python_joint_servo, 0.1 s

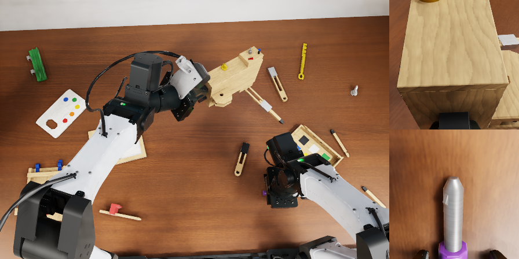R joints 16 80 33 -42 -5 106, 178 -184 13, -1 9 -100, -100 0 1, 33. L joints -20 98 69 -10 34 25, 403 -2 195, 40 -75 -52, -88 -48 1, 14. Camera 27 32 896, 37 -2 -93, -5 -100 0
right.servo_j([0.275, 1.399, 0.576, -0.730, -0.092, 1.842])
right.gripper.move(0.033)
left.servo_j([-0.352, 1.705, 1.203, -0.183, 0.589, 0.430])
left.gripper.move(0.014)

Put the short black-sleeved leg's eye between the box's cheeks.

right.servo_j([0.275, 1.212, 0.523, -0.729, -0.091, 1.848])
right.gripper.move(0.034)
left.gripper.move(0.000)
